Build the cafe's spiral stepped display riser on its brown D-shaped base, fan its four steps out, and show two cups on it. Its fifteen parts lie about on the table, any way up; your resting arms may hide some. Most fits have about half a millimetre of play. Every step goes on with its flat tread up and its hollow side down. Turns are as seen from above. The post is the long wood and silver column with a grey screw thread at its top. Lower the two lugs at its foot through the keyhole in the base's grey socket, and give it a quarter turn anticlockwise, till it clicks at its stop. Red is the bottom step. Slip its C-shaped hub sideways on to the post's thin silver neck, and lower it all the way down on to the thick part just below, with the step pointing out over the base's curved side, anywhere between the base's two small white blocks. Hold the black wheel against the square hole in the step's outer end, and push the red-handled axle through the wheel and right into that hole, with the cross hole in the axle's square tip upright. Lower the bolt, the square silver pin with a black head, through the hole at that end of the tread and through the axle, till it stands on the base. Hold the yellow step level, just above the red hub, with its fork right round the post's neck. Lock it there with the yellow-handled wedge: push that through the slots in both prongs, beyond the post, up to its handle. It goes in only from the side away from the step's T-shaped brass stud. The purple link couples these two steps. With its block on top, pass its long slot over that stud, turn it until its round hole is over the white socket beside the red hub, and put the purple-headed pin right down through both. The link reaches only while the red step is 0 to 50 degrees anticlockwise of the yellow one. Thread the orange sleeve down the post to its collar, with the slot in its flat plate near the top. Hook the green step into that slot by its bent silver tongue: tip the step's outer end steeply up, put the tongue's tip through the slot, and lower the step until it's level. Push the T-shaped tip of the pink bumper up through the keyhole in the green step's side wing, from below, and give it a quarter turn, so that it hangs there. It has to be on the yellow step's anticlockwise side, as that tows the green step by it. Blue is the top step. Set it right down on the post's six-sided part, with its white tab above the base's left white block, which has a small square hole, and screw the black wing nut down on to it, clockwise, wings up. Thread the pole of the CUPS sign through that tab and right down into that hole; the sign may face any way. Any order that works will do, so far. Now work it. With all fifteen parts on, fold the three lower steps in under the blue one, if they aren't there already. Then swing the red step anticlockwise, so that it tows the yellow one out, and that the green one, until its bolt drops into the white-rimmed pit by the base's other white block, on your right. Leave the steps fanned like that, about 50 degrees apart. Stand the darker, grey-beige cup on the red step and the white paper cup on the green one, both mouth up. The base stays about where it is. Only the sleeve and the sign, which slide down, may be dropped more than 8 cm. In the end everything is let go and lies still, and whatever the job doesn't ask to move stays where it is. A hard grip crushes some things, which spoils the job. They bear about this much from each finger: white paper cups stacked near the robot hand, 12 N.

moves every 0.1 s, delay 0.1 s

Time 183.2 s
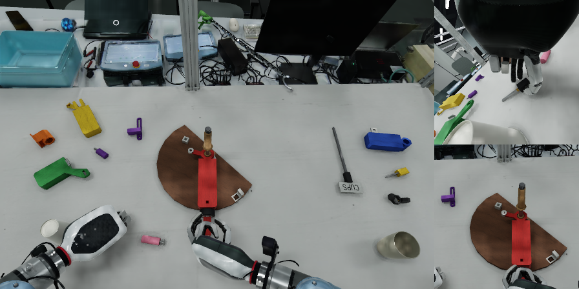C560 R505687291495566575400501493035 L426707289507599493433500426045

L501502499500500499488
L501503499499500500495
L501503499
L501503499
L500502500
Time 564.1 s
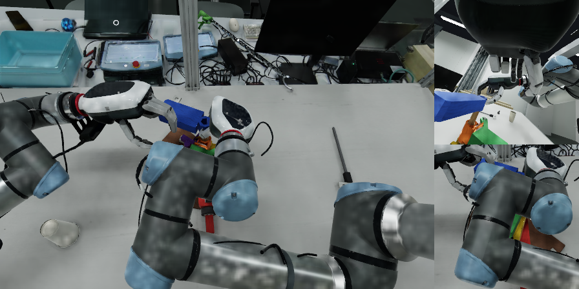C560 R502649353434570528538498592038 L474624326557524421427559466058

R500503500
R500503500
R499503500
R500503500
R500503500
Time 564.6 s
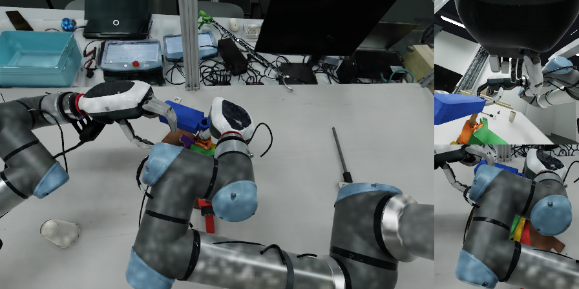C560 R502651353434570528538498592038 L474624326557524421427559466058

R500503500
R499502500
R499503500
R499503500
R500503500
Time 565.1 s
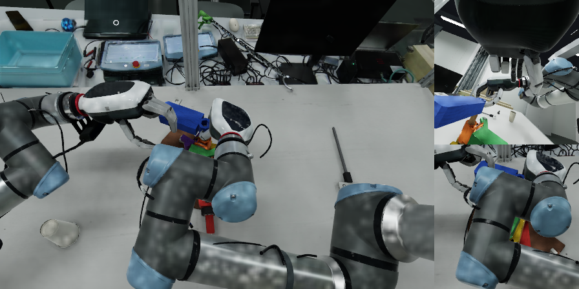C560 R502652353434570528538498592038 L474624326557524421427559466058

R500503499
R500503499
R499503500
R499503500
R499503500
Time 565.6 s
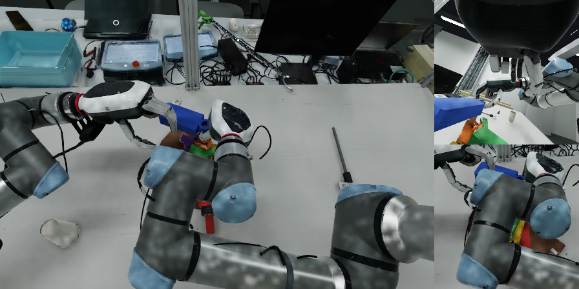C560 R502653353434570528538498592038 L474624326557524421427559466058

R500503500
R500503500
R500503499
R499503499
R499503500
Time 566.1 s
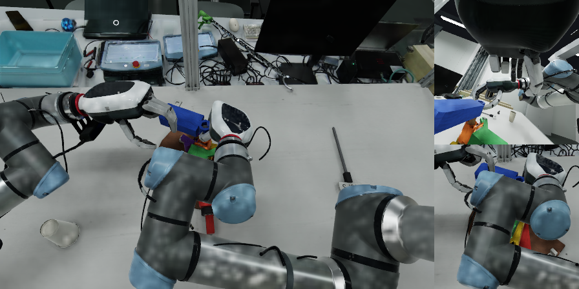C560 R502654353434570528538498592038 L474624326557524421427559466058

R499504500
R499503500
R500503499
R500504499
R500504499
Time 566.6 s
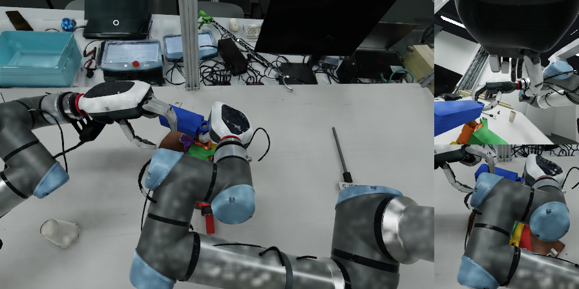C560 R502655353434570528538498592038 L474624326557524421427559466058

R499503500
R499504500
R499504499
R499504499
R500503499
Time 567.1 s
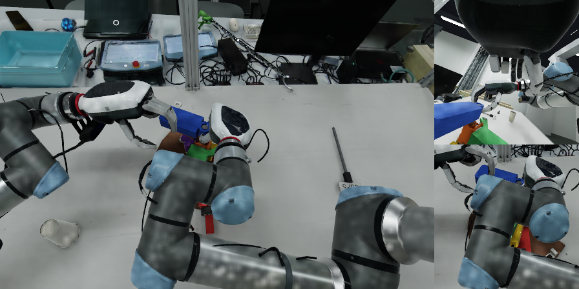C560 R502656353434570529538498592038 L474624326557524421427559466058

R500504499
R500504499
R499504499
R499504499
R499505499
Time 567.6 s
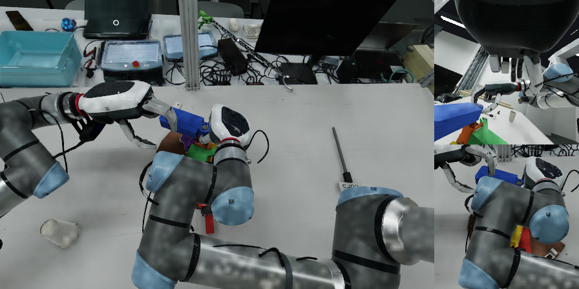C560 R502657353434570529538498592038 L474624326557524421427559466058

R499505499
R500505499
R500504499
R500505499
R499504499
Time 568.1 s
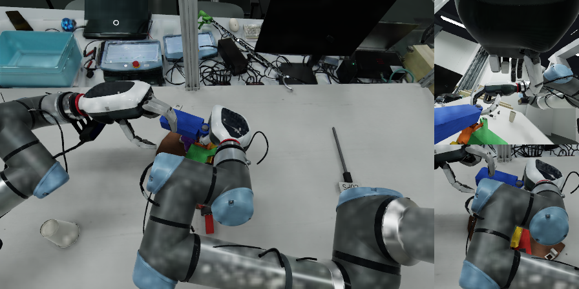C560 R502659353434570529538498592038 L474624326557524421427559466058

R499505499
R499504499
R499504499
R500504498
R500504498
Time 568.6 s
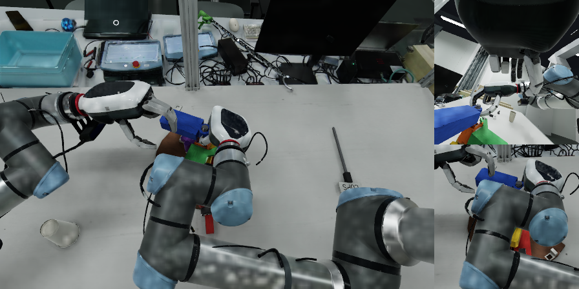C560 R502660354434570529538498592038 L474624326557524421427559466058

R500503498
R499502499
R499502499
R499502499
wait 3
R499501499500500500514
R499501499500500500509
R499501499499500500508
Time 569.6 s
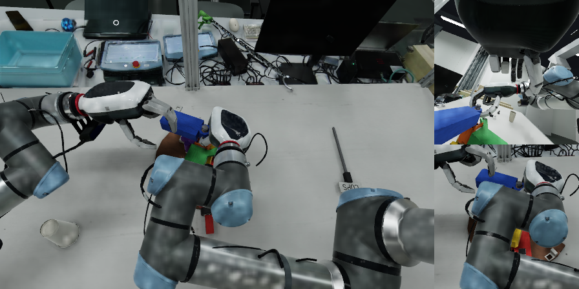C560 R502661353434570529538498592038 L474624326557524421427559466058

hold
hold
hold
R500499499500500500513
R501499499500500500513
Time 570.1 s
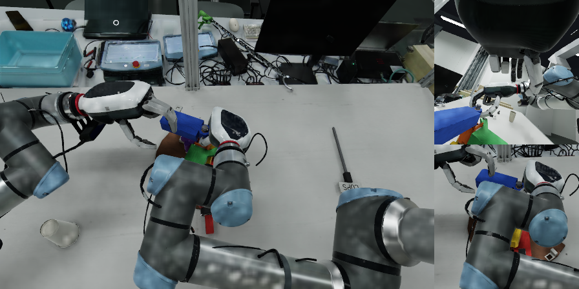C560 R502661353434570528538499592039 L474624326557524421427559466058

R506485497500500500509
R511474496500500500505
R514464495
R515465496
R514465496
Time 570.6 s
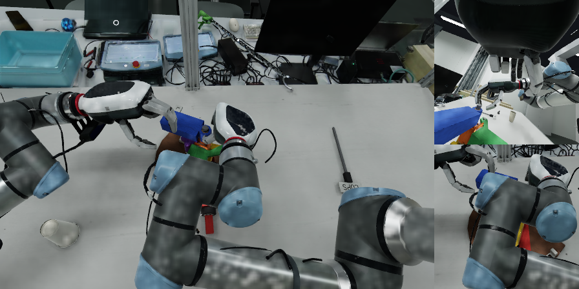C560 R505652351434570528538499592045 L474624326557524421427559466058

R515465496
R510477498
R505489500
hold
hold
